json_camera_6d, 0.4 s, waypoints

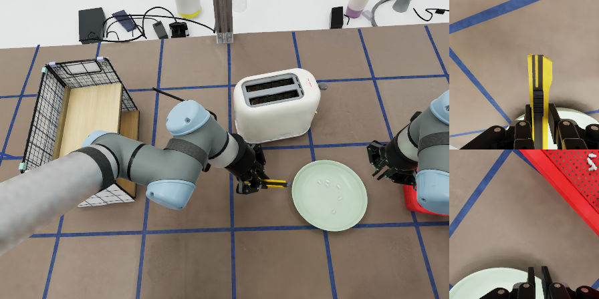R 391 61 737, 5 43 90, 65 68 -36, 11. L 98 82 746, 53 49 69, 30 -87 39, 20. Camera 799, -6 -43 -90
{"right": {"position": [0.391, 0.061, 0.737], "rotation": [0.762, -0.602, 0.240, 0.646, 0.675, -0.356], "gripper": 0.011}, "left": {"position": [0.098, 0.082, 0.746], "rotation": [-0.797, 0.001, 0.605, 0.297, -0.871, 0.392], "gripper": 0.020}}

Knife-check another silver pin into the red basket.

{"right": {"position": [0.295, 0.126, 0.758], "rotation": [0.883, -0.442, 0.157, 0.467, 0.790, -0.398], "gripper": 0.011}, "left": {"position": [0.098, 0.082, 0.746], "rotation": [-0.797, 0.002, 0.605, 0.296, -0.871, 0.393], "gripper": 0.000}}
